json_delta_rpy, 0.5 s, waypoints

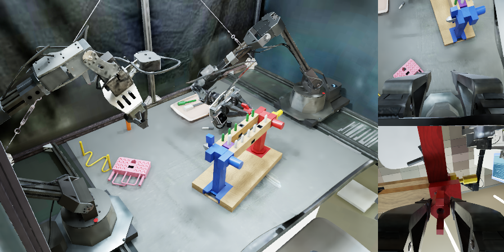R 0 -112 154, -98 -19 -2, 18 -97 15, 22. L -11 295 304, -3 -46 -89, -100 9 -1, 29. Camera -573 586 755, 63 -49 -60, -62 -79 0

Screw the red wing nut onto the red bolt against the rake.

{"right": {"position": {"x": -5.2, "y": -0.5, "z": -1.0}, "rotation": {"roll": -0.2, "pitch": -0.1, "yaw": 0.3}, "grip": 0.01}, "left": {"position": {"x": 0.0, "y": 0.1, "z": 0.2}, "rotation": {"roll": -0.1, "pitch": 0.0, "yaw": 0.0}}}
